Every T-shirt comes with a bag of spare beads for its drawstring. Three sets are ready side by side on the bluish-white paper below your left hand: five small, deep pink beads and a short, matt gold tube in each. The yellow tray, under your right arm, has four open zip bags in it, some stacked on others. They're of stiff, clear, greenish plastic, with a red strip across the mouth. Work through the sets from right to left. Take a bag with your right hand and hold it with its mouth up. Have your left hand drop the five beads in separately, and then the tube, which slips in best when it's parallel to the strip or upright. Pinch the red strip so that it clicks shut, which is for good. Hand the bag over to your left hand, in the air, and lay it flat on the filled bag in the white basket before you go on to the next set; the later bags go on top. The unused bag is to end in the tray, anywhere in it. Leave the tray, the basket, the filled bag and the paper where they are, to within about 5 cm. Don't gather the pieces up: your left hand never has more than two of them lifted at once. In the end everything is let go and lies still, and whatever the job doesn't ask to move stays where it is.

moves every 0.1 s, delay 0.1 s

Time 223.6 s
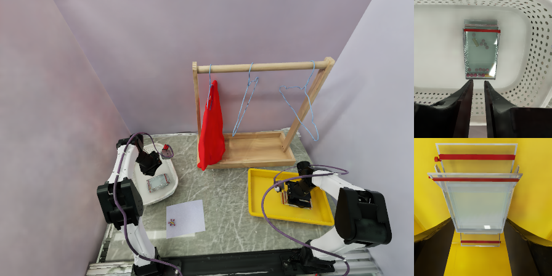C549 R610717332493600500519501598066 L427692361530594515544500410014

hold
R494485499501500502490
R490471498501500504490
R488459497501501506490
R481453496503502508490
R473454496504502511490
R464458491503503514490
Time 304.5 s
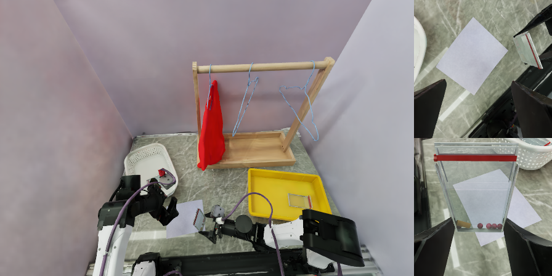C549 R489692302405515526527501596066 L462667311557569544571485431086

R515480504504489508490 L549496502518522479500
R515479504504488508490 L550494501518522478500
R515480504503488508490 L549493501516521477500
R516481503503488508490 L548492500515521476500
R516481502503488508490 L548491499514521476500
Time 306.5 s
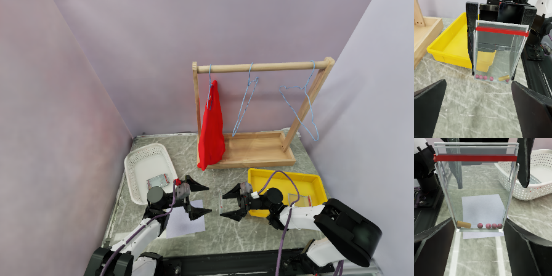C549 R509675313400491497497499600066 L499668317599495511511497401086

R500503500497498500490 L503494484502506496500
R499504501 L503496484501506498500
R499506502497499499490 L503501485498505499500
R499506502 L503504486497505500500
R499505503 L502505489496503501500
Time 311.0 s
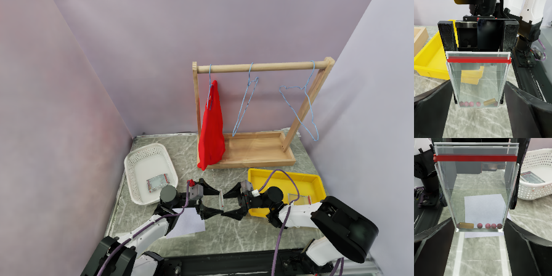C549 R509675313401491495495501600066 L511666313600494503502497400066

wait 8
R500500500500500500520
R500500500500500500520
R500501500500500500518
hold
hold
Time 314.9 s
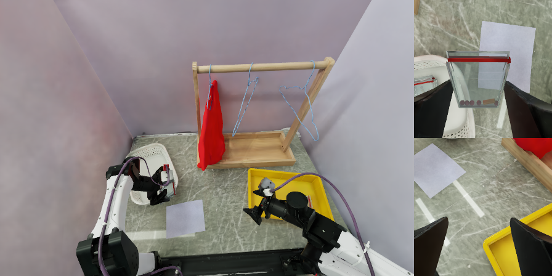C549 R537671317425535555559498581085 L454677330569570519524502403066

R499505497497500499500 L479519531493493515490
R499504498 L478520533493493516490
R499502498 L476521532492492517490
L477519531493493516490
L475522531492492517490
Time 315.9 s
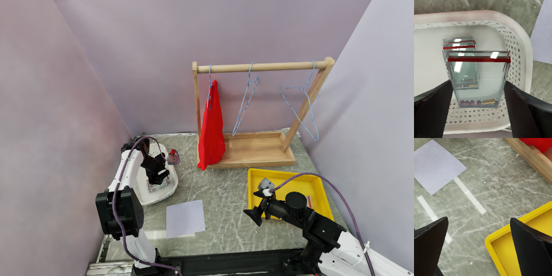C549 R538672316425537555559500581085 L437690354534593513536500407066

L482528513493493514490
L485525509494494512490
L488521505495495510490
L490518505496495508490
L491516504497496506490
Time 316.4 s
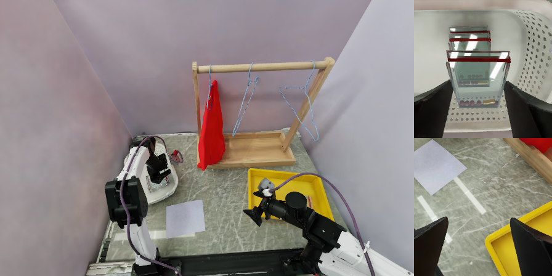C549 R538672316425537555559500581085 L432699359519598507540499408066

L493514503497496505490
L494513503497497505490
L495513503497497505490
L495514503496497504490
L496512501497497503490
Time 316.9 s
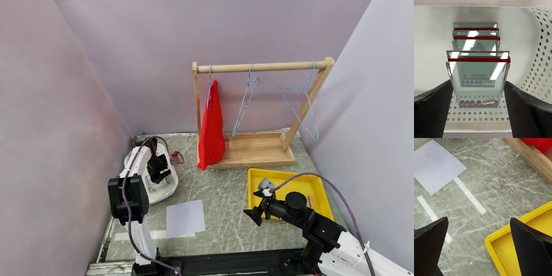C549 R538672316425537555559500581085 L430702361512599506542500409066

L497510500497498502490
L498507498497498501490
L499506497497499501490
L499506497497498501490
L500507497497499500490
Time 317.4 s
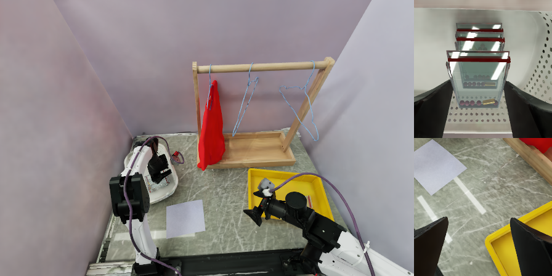C549 R538672316425537555559500581085 L429703361510599506543501410066

L500506497
L500504498
hold
hold
hold
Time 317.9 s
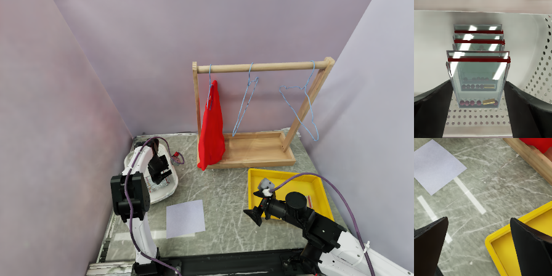C549 R538672316425537555559500581085 L429705361510599504544499410066

hold
L500503499
L500506499
L500509499
L501512499
L501515497
L501517496
L500518495
L500517496
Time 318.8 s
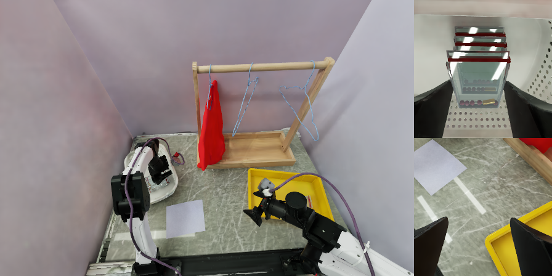C549 R538672316425537555559500581085 L429707362510599504544500410066

L501515497
L501515497
L501514496
L500513495
L500511495
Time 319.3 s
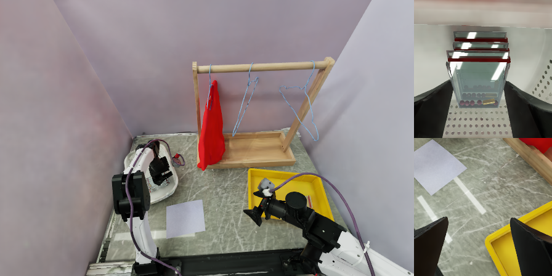C549 R538672316425537555559500581085 L429710362510599505544500410066

L501509496
L501508496
L501508495
L501508496
L500500500500500500490
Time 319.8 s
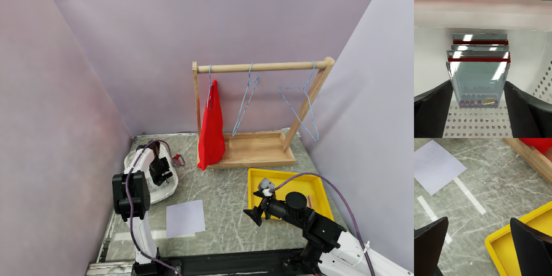C549 R538672316425537555559500581085 L429711362510599505543500410066

L500500500
L500499500
L500498500
L500497500
L500496500
L500496500
L500496500500500500515
L500496500500500500515
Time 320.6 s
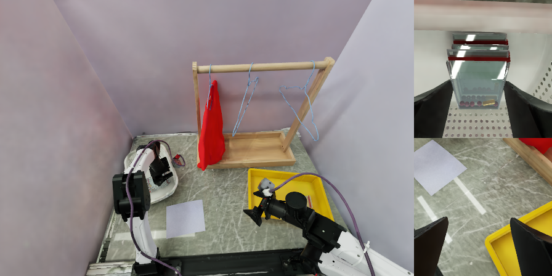C549 R538672316425537555559500581085 L429711362510599505543500410066

L500496501500500500513
L500496501
L500496501
L500497501
L500497501
L500480500501500499500
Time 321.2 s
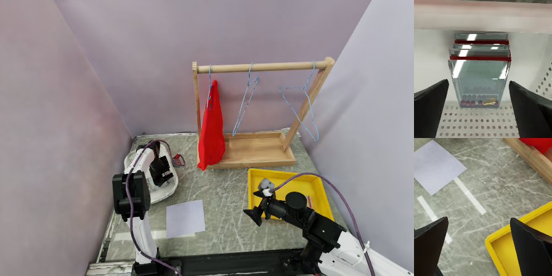C549 R538672316425537555559500581085 L429710362510599505543501410080

L500464499501500497500
L498452498503500492500
L497446495505500486500
L495445491506500482500
L494442489507501480500
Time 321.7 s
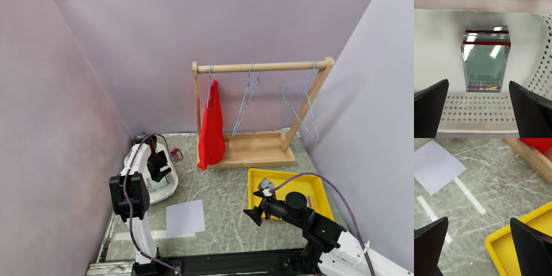C549 R538672316425537555559500581085 L429700364515599508545500410080

L498454492507502484500
L504469492505503489500
L507484492502503493500
L507489495502503495500
L504490497503503497500
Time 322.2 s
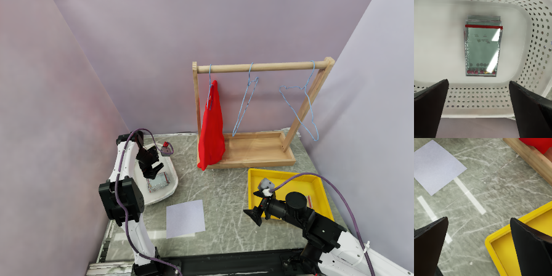C549 R538672316425537555559500581085 L427689362528595512546498411080

L503490499504502497500
L502490499503502498500
L501492499503501499500
L499496499
hold
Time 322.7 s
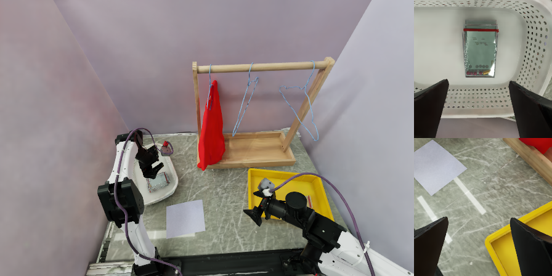C549 R538672316425537555559500581085 L428686362531594514543499410080

L498503499
L498504499
L499504500
L500503500
L499503500
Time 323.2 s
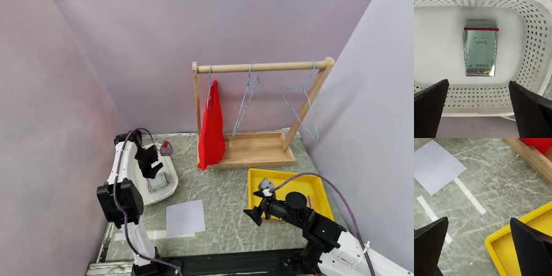C549 R538672316425537555559500581085 L428686361531594514543499410080

L500503500
L500502500
hold
hold
hold
hold
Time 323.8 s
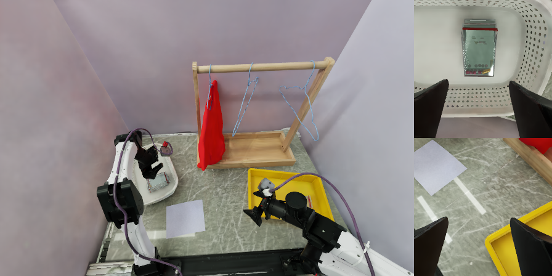C549 R538672316425537555559500581085 L428686361531594513543499410080

hold
hold
hold
hold
hold
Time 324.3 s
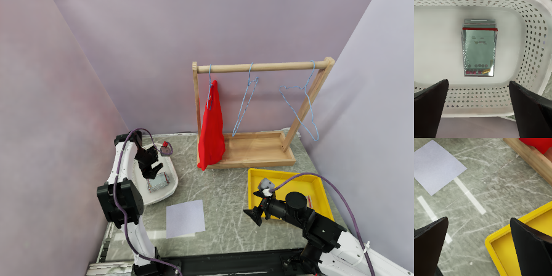C549 R538672316425537555559500581085 L428686361531594513543499410080

hold
hold
hold
hold
hold
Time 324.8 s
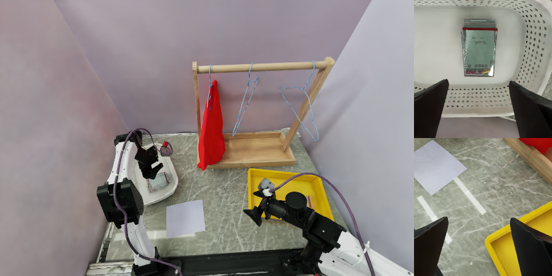C549 R538672316425537555559500581085 L428686361531594513543499410080

done
